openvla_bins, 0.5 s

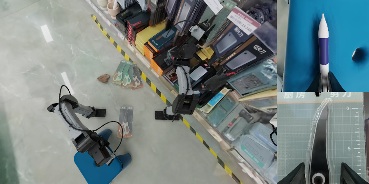R 363 -347 572, 67 -70 -27, 65 72 -26, 43. L -218 360 666, -6 66 75, -55 60 -57, 9. Camera 957, -3 -31 -95

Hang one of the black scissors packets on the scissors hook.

129 128 128 129 128 128 0 128 128 128 128 128 128 0
